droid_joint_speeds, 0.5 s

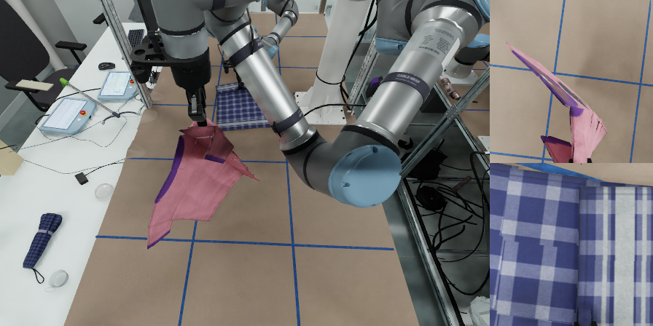R joints 32 -55 90 -85 111 49, 456 -151 28, 1 -1 -100, 28 -96 1, 11. L joints -110 -125 -109 -18 -133 20, 497 700 587, 0 0 -100, 10 -99 0, 12. Camera 379 1116 1001, 3 -58 -81, -100 -3 -1

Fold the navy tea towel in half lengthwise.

[0.17, -0.15, 0.21, 0.08, 0.27, -0.05, 1.00, 0.00, 0.00, 0.00, 0.00, 0.00, 0.00, 1.00]
